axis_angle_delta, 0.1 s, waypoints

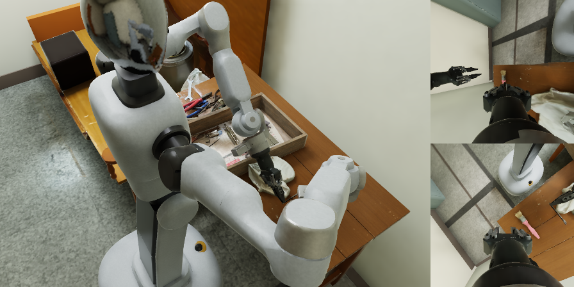R 288 -450 138, -9 -12 -99, 61 78 -16, 39. L 321 -264 106, 2 -76 -65, -2 65 -76, 8. Camera -206 -668 1130, 35 55 -76, 85 -53 0

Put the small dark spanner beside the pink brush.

right position: 0.0 0.0 0.0; rotation: 0.59 0.75 0.29 0.1; gripper: 4.0
left position: 0.8 -4.5 -4.6; rotation: -0.55 -0.07 0.83 0.7; gripper: 0.0
